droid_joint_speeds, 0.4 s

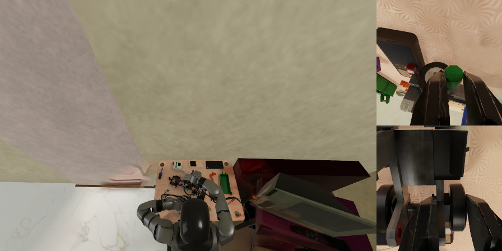R joints -89 -8 81 43 41 69 41, 306 -20 39, 0 -1 -100, 94 -34 0, 23. L joints -45 56 -68 -33 75 -18 -51, 211 24 42, 39 -40 -83, 33 90 -27, 14. Camera -55 50 1145, 64 0 -77, 2 -100 2

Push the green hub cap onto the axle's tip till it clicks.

[0.00, 0.00, 0.00, 0.00, 0.00, 0.00, 0.00, 1.00, -0.01, -0.19, -0.04, 0.10, 0.03, 0.02, -0.09, 1.00]
